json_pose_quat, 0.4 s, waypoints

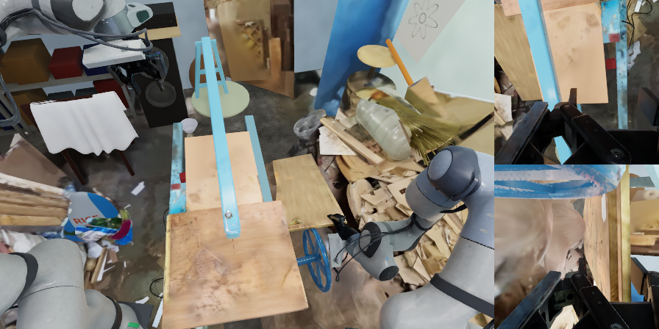R 495 -307 -140, 77 34 -53, 48 23 85, 48. L 516 317 460, 7 -16 -98, -13 98 -17, 66. Camera -111 -18 940, 63 7 -77, 11 -99 0
{"right": {"position": [0.495, -0.307, -0.140], "rotation": [0.266, 0.473, 0.737, 0.404], "gripper": 0.048}, "left": {"position": [0.516, 0.317, 0.460], "rotation": [0.029, -0.066, 0.994, -0.084], "gripper": 0.066}}

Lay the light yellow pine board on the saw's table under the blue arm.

{"right": {"position": [0.496, -0.306, -0.141], "rotation": [0.258, 0.470, 0.740, 0.405], "gripper": 0.045}, "left": {"rotation": [0.030, -0.066, 0.994, -0.086]}}
